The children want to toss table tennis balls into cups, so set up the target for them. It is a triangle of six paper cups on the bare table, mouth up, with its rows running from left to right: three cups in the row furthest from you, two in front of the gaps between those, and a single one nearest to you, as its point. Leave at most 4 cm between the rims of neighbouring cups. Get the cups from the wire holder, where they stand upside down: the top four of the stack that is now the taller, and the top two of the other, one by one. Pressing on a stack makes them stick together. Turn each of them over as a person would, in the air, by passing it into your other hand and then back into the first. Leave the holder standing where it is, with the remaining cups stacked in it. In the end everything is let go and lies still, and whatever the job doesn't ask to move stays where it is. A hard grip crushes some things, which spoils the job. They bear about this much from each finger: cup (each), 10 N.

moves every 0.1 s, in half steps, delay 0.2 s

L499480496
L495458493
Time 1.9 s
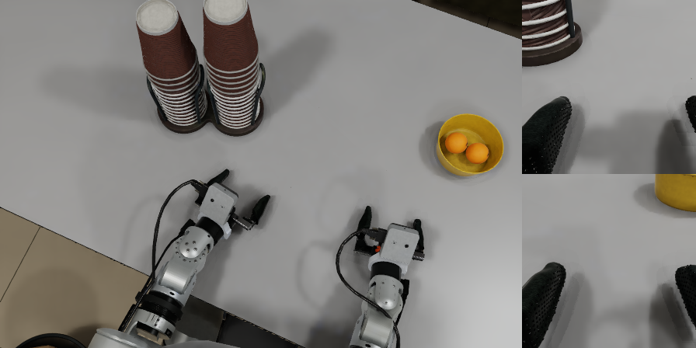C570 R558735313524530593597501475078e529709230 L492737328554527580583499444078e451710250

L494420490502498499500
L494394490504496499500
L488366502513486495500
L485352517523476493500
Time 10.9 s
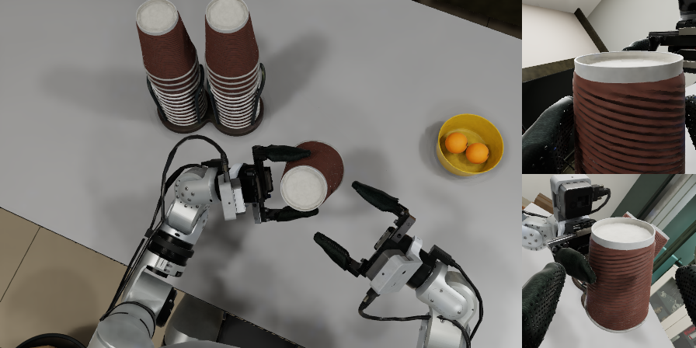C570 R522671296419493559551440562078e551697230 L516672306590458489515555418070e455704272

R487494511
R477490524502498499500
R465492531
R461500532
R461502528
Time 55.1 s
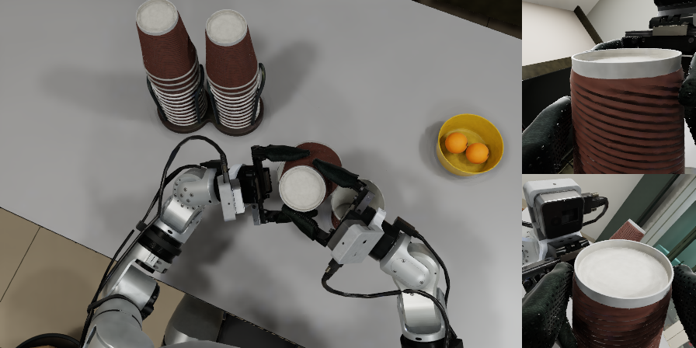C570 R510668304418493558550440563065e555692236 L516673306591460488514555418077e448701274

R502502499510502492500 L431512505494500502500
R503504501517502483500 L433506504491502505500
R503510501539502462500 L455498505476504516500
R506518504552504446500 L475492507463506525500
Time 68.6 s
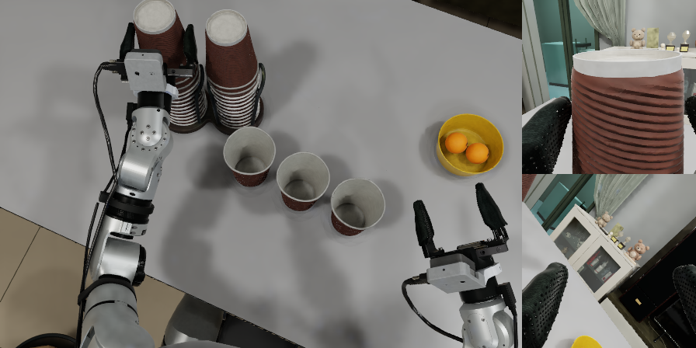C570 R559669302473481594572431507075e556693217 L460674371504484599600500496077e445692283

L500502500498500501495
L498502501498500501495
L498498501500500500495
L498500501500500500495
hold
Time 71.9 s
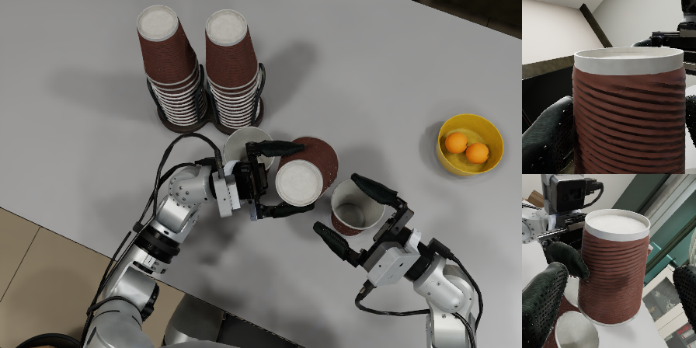C570 R518668300419491559551440561075e558690229 L515672307591459491516555418070e449702274

R462500523 L503500497
R469500519 L503498497
R481500512 L503498497
R490500506 L503498497
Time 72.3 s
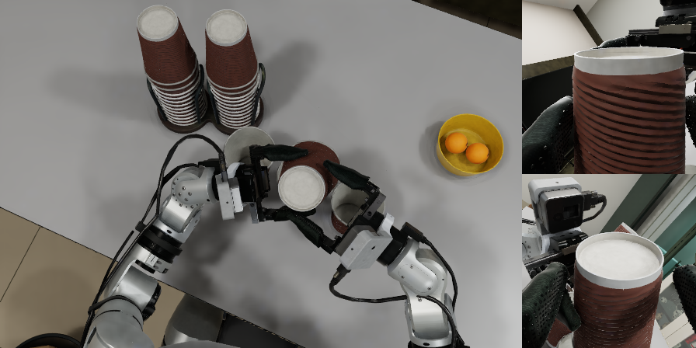C570 R511668304419492558551441562075e556690234 L516673307591460489515555418070e449702274

R494500502
R494498502
R494498502
R496498501
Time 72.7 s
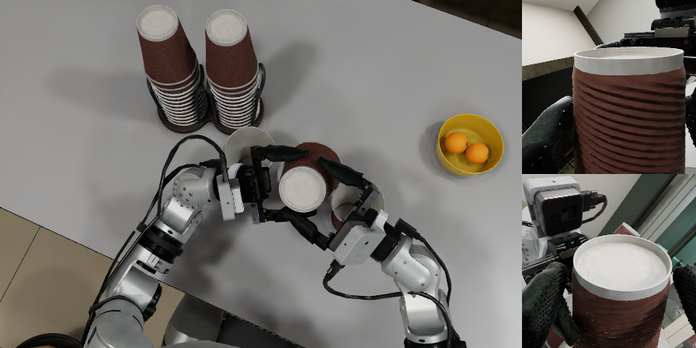C570 R510668304419492558551441563075e556690235 L516673306591459489515555418070e450702274

hold
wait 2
R500500500500500500495
R500500500500500500495
R500500500500500500495
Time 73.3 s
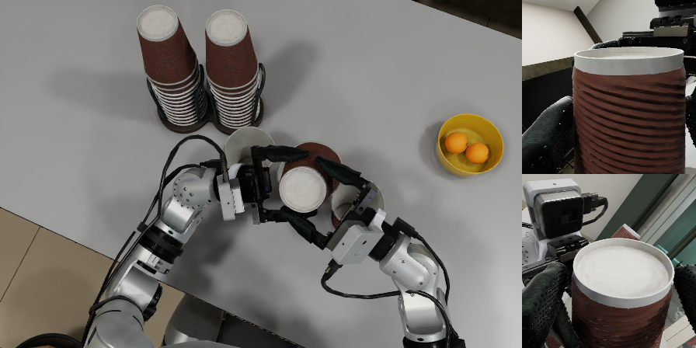C570 R510668304419492558550440563073e556690236 L516673306591459489515555418070e450702274

R500500500500500500495
R500500500500500500495
R500500500500500500495
hold
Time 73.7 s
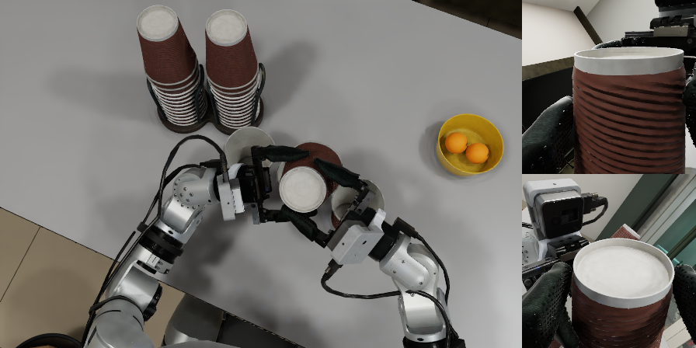C570 R510668304419492558550440563066e556690236 L516673306591459489515555418070e450702274

hold
hold
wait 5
L496500500500500500508
L489502500500500500508
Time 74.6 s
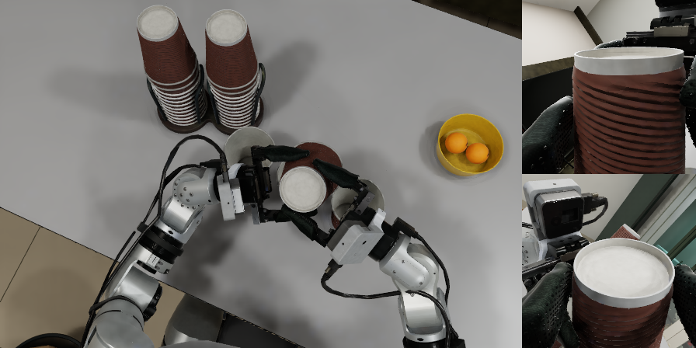C570 R510668304419492558550440563065e556690236 L516672306591459489515555418070e449702274

L466510500500500500506
L442516501
R503504501509500490500 L432518502495500504500
R503506501517502483500 L432514502490502508500
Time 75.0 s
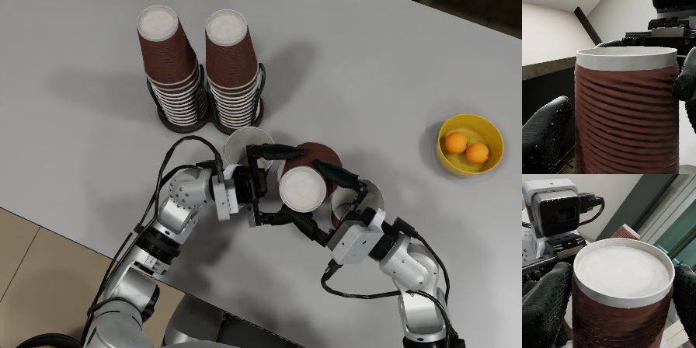C570 R510668304419492558550440563065e556690236 L512674306591459489514554417078e447702273

R503510501536502460500 L455506505477504519500
R503516501551502444500 L475498507464506529500
R504520500565504430500 L490494506456508536500
R506524500570504426500 L493494509450508538500
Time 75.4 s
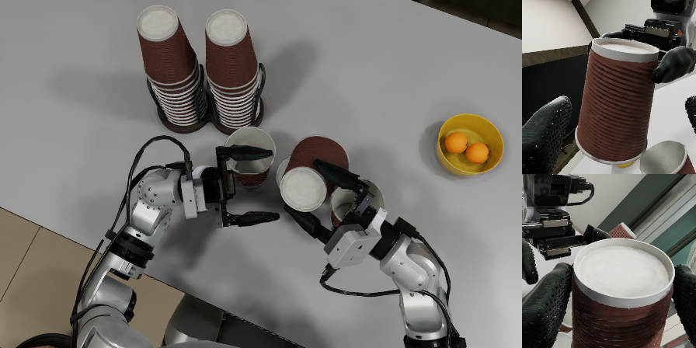C570 R510669305419496558539422549065e556690236 L503676307594467491508546412078e438699271

R507522502573504423500 L495496508449508539500
R507522502573504423500 L497494510449508539500
R510520503573506423500 L501494508449508539500
R510522503572506425500 L504494509449508539500
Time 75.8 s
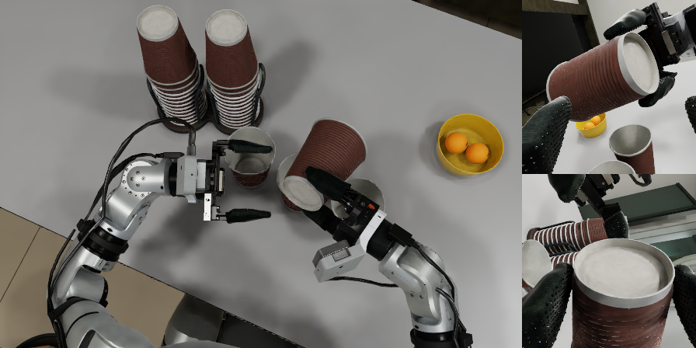C570 R511673305421507561498400509065e556689237 L502675308599487491494519402078e431691275

R512520504571506423500 L507498508447508542500
R510520503573504423500 L508500510447506542500
R510518503571504423500 L509504512447504542500
R510518503570506426500 L507506512447504542500
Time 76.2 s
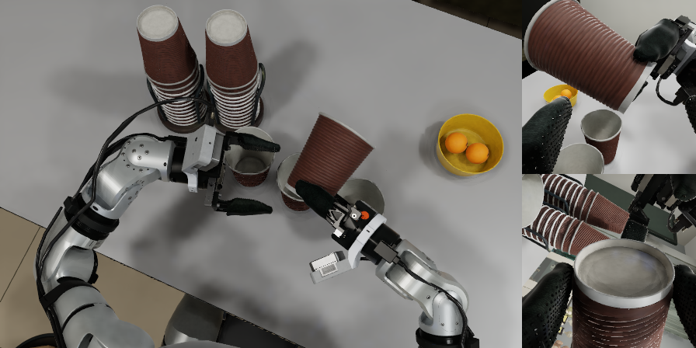C570 R512677306428512569451421463065e556690236 L505672308598509484485486402078e432680284

R510514503560506438500 L516508509456502536500
R508510503551504448500 L524508506462500530500
R506502504530502471500 L539512502477498518500
R503502501514502486500 L548510501488496509500
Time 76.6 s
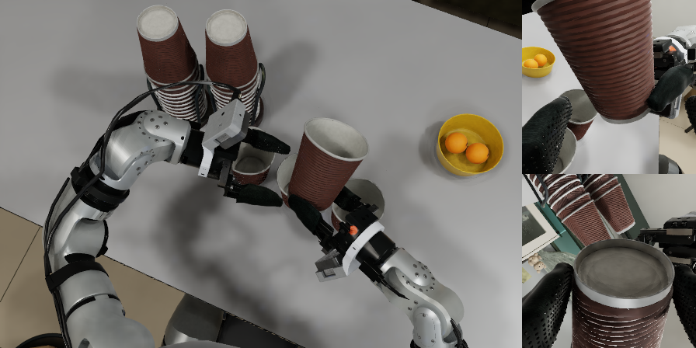C570 R514679306434512574430455445065e556691234 L509672308595522477486463408078e438674290

L545508500495496504500
L537500503
Re512488493 L526498505
Re512484493 L517498506
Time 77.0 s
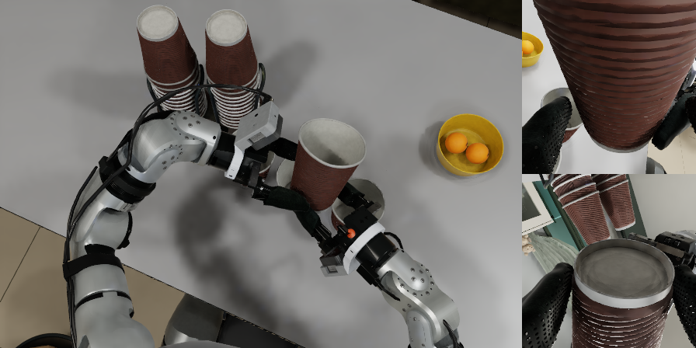C570 R514679306435511575427463443065e556691233 L517674306593525475488457410078e444673293

L507496508
R496498500 L503494507
L499494509
L498492507
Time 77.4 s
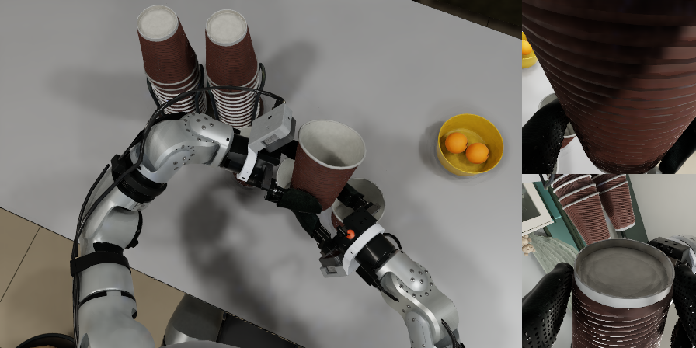C570 R514679306435511575427462443065e557690232 L520675306593526475488457411078e447674293

L498492507
L498492507
L498492507
L498494505
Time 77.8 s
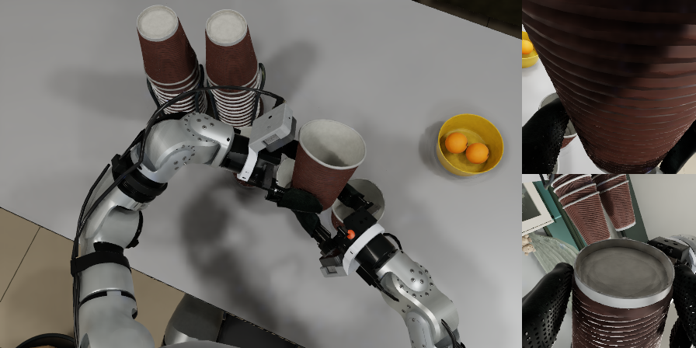C570 R514679306435511575427462443065e557690232 L520675306594526476489457410078e447674294

L499498503
hold
hold
hold
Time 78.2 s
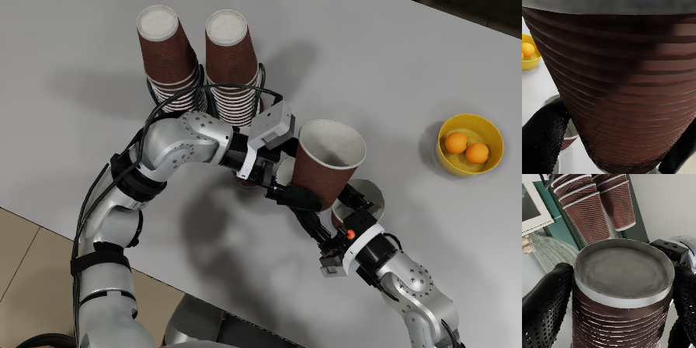C570 R514679306435511575427463443065e557690232 L520674307594525476489457410078e447673294

hold
L498502501502500499495
L498500501502500499495
L500500500500500500495
L500500500500500500495
hold
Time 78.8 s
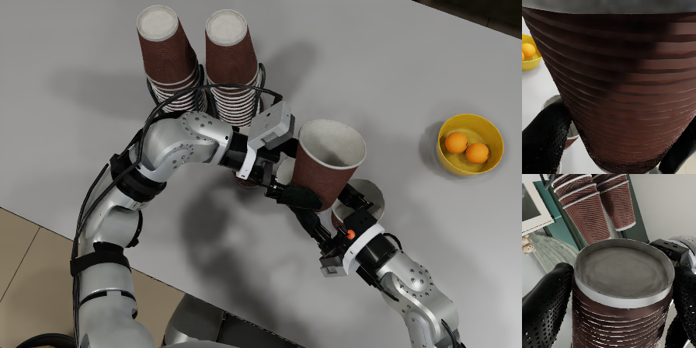C570 R514679306435511575427463443065e557690232 L520674307594525476489458410073e447673294

hold
hold
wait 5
R506498493500500500510
R512496487500500500510
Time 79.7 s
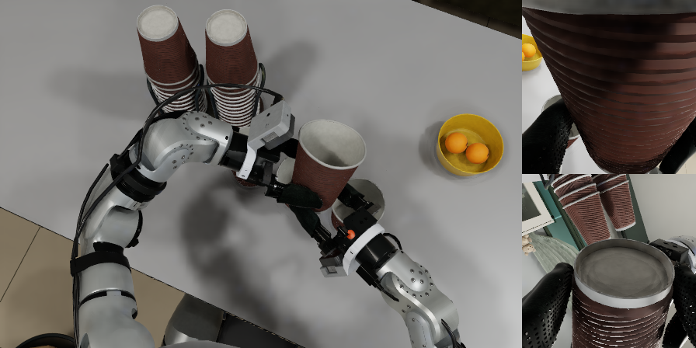C570 R514679306435511575427463443065e558690232 L520674307594525477489458410071e447673294

R530490467500500500507
R543484451
R573476455501508515500 L498510494506494498500
R590468466503514529500 L497518486510490498500
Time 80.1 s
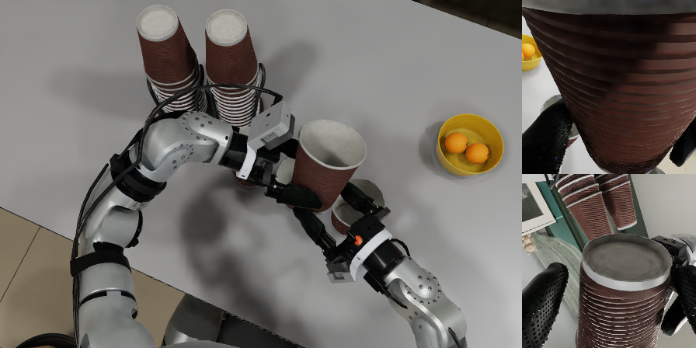C570 R520679301436513576426462444074e559688225 L520675307594526477489458410071e446676293

R623460491503530552500 L492542458526478494500
R649456509504542567500 L488558434539470491500
R657456519502546578500 L487576421549464488500
R655462518501544581500e496504495 L492574428554462486500
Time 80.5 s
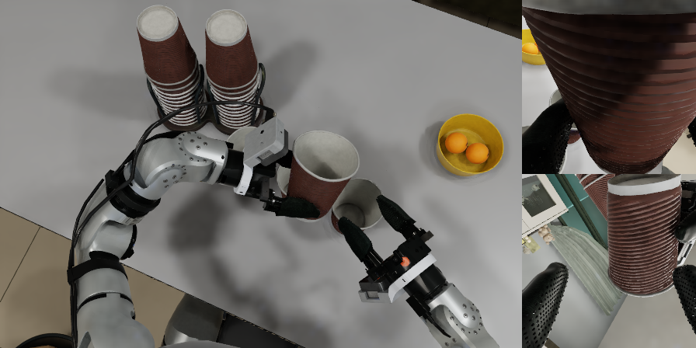C570 R537675299447499585430445455074e560687218 L517685302596528492502467406071e441684286

R611476511487528584500e500500500 L500590455549460488500
R569486506481510589500 L506602472541464491500
R528492500476494593500 L512610493531474492500
R510494498476486595500 L518618502524482495500
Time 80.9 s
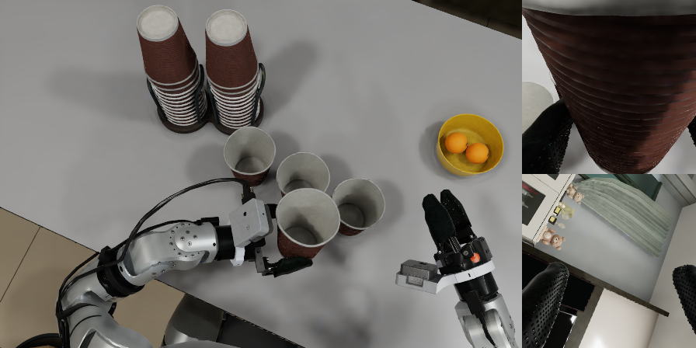C570 R557670302469484594457414471074e559689217 L515703294595522522525489404071e434699267

R502496495476482595500 L521614511514494497500
R500500496475480595500 L522610513506500500500
R501502497473482596500 L516586509
R499500498473482596500 L513566501
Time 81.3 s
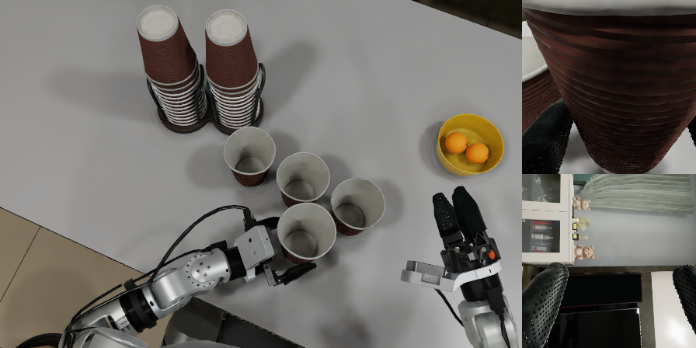C570 R559669302471481594510402484074e558690218 L518722298593518533534499406071e437705258

R497500497473482596500 L510538492
R497500499475480595500 L508524488
R497502499482486565500 L509508486
R497502499491492531500 L508504486
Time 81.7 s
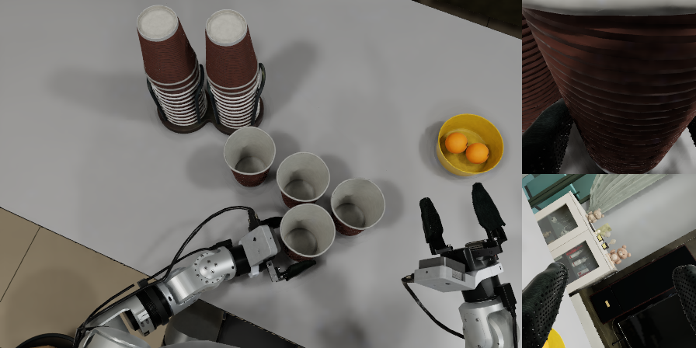C570 R559669302473481594562422502074e558691217 L518731300592519533534500406071e441706258

R497504497497498508500 L507504484
L509504484
L509504484
L507504484
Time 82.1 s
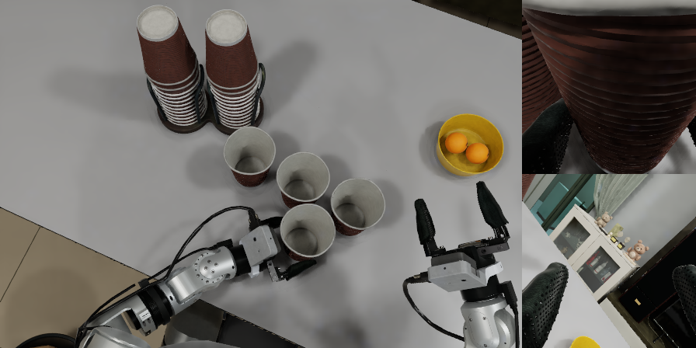C570 R559669302473481594572431507074e557691216 L519731300593518533534500406071e441706258

L505504485
L503504490
L502502493
L500502496
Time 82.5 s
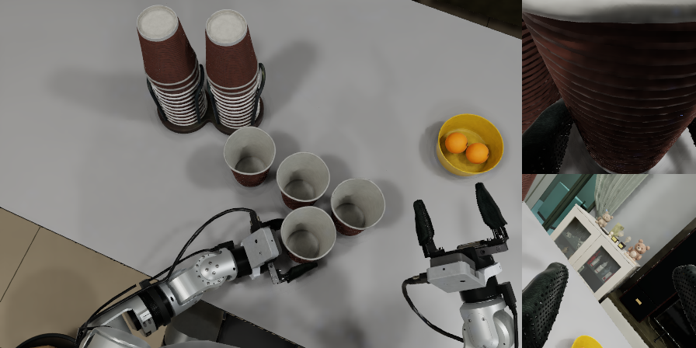C570 R559670302473481594572431507074e557691216 L519731299593518532533500405071e441707258

hold
hold
hold
L490500497500500500507
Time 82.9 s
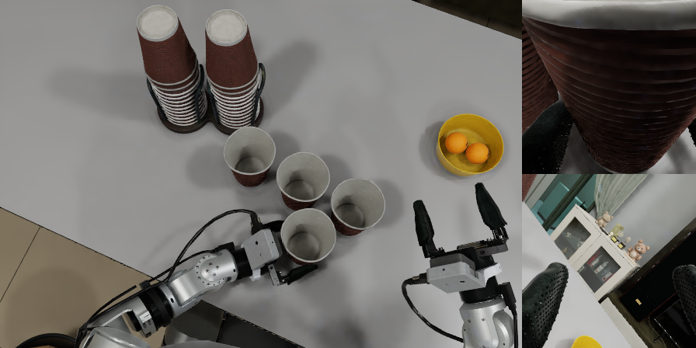C570 R559669302473481594572431507074e557691216 L519731298593518532532499405071e441706257

L483498494500500500507
L459488488501500497505
L441478486
L434448485504498494500
L441418486503498492500
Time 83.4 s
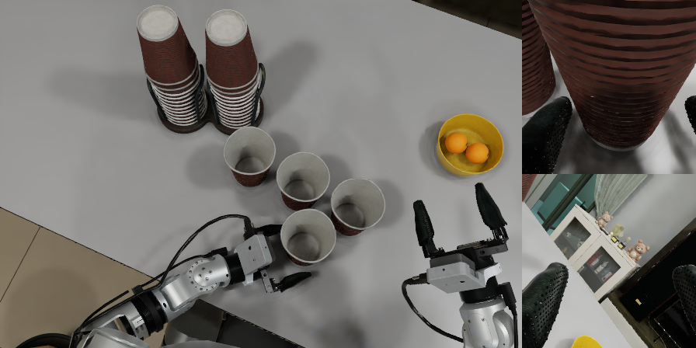C570 R559669302473481594572431507074e557691216 L513733295593521531532499405077e436704255

L452384497505492492500
L458364508505486492500
L466364539512464487500
L467378564518444485500
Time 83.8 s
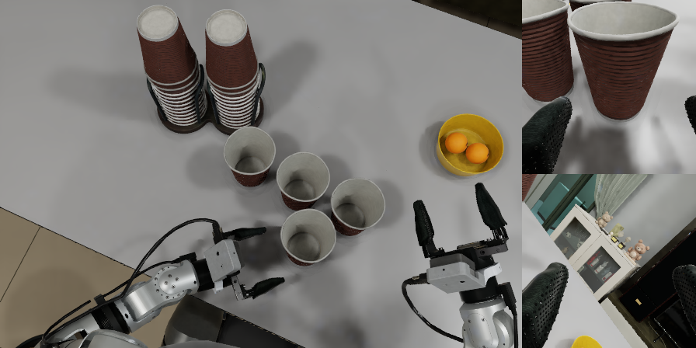C570 R559669302473481594572431507074e557691216 L503718293592519534535500406077e426699250

L465392588521428481500
L459402595521422483500
L456412613520424484500
L454420625518428487500
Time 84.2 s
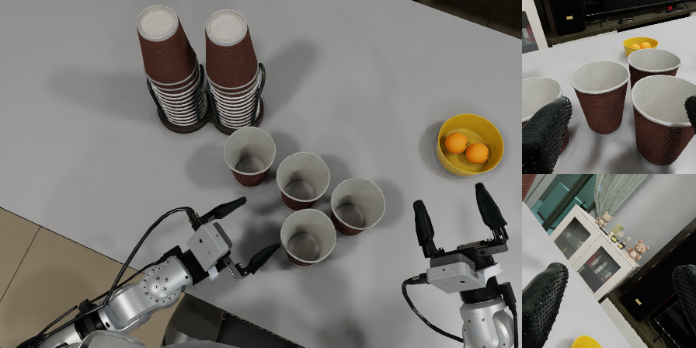C570 R559669302473481594572431507074e557691216 L498699306574506567567503426077e428700251

L449430642517432489500
L445442647513434491500e571506590
L444448650512436491500e569490591
L445450646511438489500
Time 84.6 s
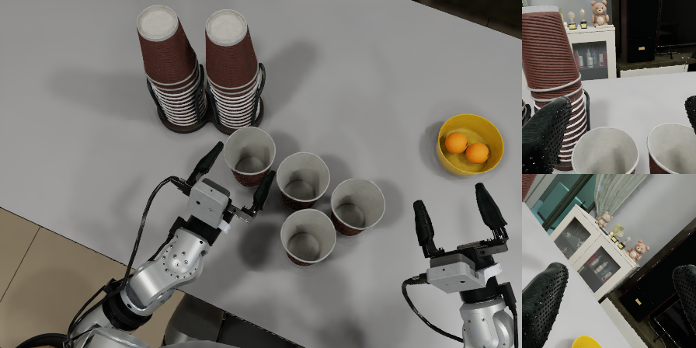C570 R559669302473481594572431507074e557691216 L491684329542491590591503458077e440704261

L454464610508452493500
L462476575507466495500
L476486537506482498500
L488484518505490496500
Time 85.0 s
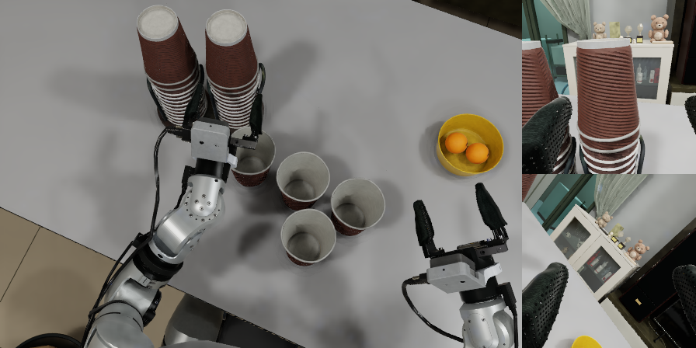C570 R559669302473481594572431507074e557691216 L485679349514487598599501486077e450702273

L491482505506496498500
L495480504506498498500
L495482504506498498500
L495482504506498498500
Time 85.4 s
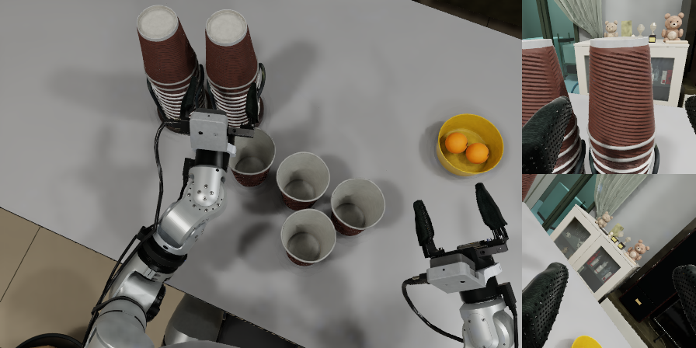C570 R559669302473481594572431507074e557691216 L484679350512487598599501488077e451702274

L496486501
L498490501
L498494501
L498496501
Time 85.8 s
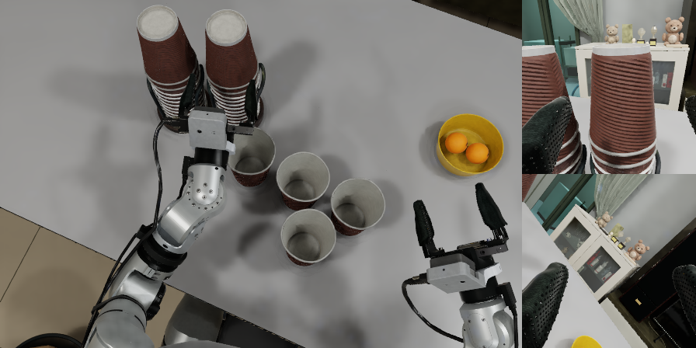C570 R559669302473481594572431507074e557691216 L483678351512485598599500488077e451702274

hold
hold
hold
hold
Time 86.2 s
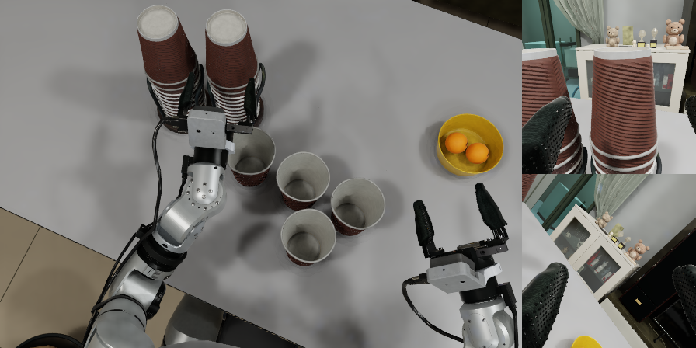C570 R559669302473481594572431507074e557691216 L483677351511484598599500489077e452701276

L502506527
L504510554
L504512571
L502512572
L503510563
L501508553
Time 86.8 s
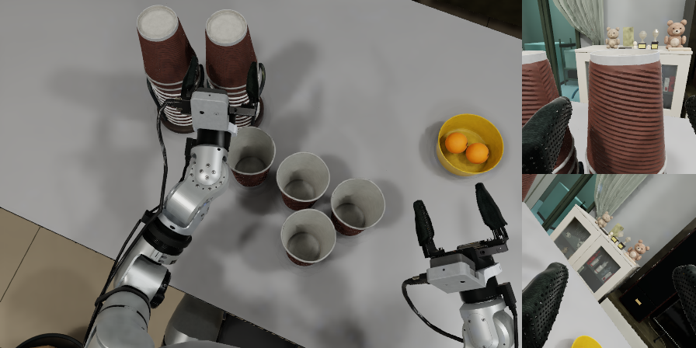C570 R559669302473481594572431507074e557691216 L484677361511483598599500489077e454698280

L502508540
L503506531
L505504518
L505504507
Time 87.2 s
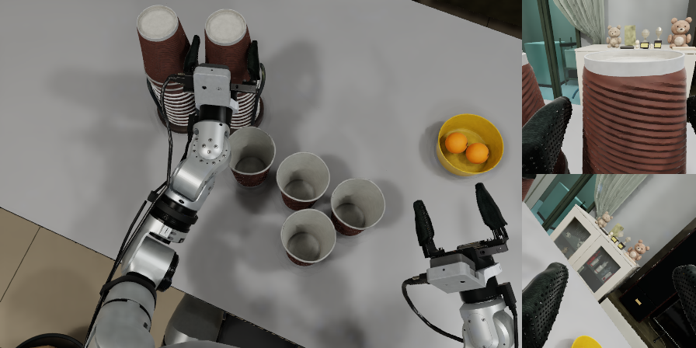C570 R559669302473481594572431507074e557691216 L484678369511484598599501489077e457694284

L504502500
L506498500
L506498500
L506498500
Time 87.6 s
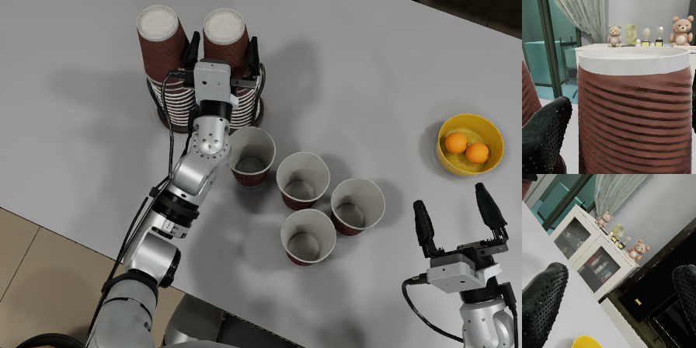C570 R559669302473481594572431507074e557691216 L484679370511484598599500489077e457693285

L504498499
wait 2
L502498499500500500495
L502500499500500500495
L502500499500500500495
L502498499500500500495
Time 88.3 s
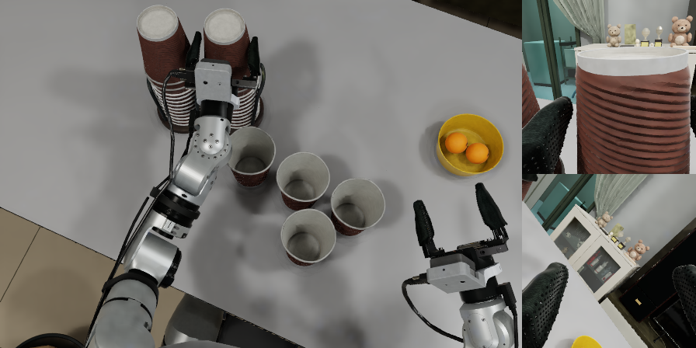C570 R559669302473481594572431507074e557691216 L485679370511484598599500489074e458693285

L500500500500500500495
hold
hold
hold
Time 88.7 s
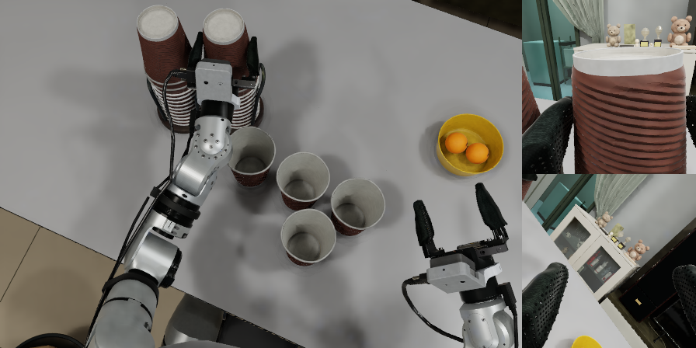C570 R559669302473481594572431507074e557691216 L485678370511484598599500489071e458692285

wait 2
L500478500
L500456500
L500414500
L494386502
L495378498
L495388493496502500500
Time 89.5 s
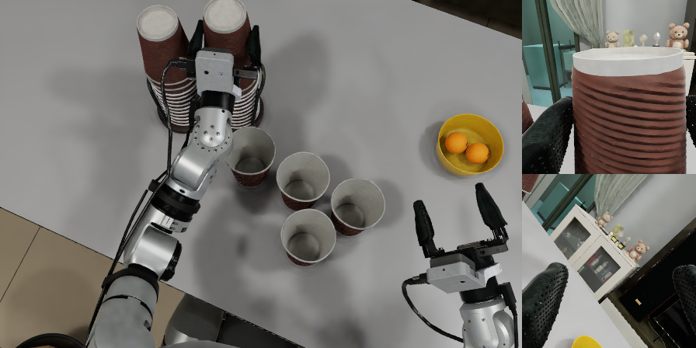C570 R559669302473481594572431507074e557691216 L486665370512482598599501488070e458688288

L499432458503516503500
L503468424510528505500
R498500501 L512494382520544507500
R494500500500496500500 L525498358526554507500
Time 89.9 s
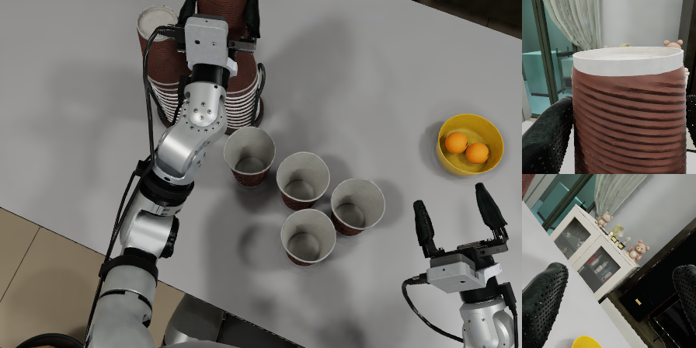C570 R559669302473481594572431507074e557691216 L485651364518480596598503482070e455684290

R469500497496484501500 L538512359533562507500
R447502495493472503500 L552518368537568507500
R418504493488458502500 L563528386541574508500
R405504492486450503500 L567538395544574509500
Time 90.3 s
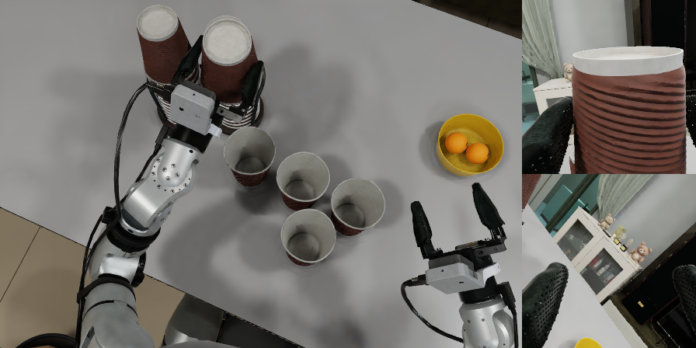C570 R555669301467482593572432513074e558691216 L491654342551468580586512451070e443694281

R398506490484446504500 L567548401544574509500
R399506487484446504500 L566558404542574509500
R399508487484448504500 L567562406541574512500
R399508487484448504500 L565568407539572513500
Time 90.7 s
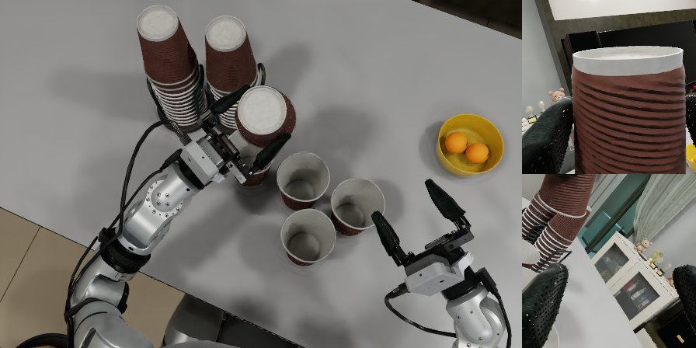C570 R539669299441488580565434538074e559690220 L504661323581456539555533423070e440699274

R404508496485456506500 L552558422532560511500
R411506502487464505500 L538552438525548510500
R425504516491478504500 L519534467513526506500
R433500526494488500500 L506520487503512501500
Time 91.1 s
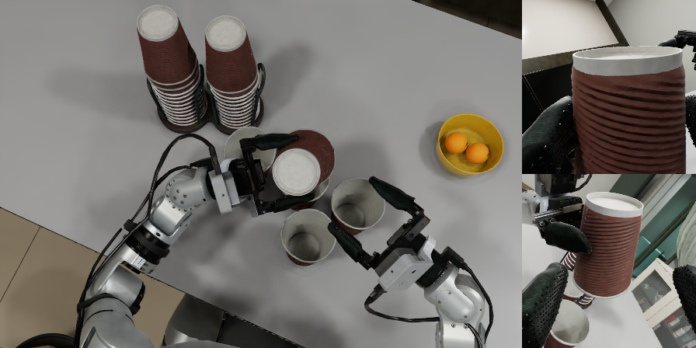C570 R523669299422491562553438558074e559689226 L515670308591458495520553418070e444700275

R447500529 L498508501
R456502525 L495502504
R469502520 L496498506
R476502516 L494498507
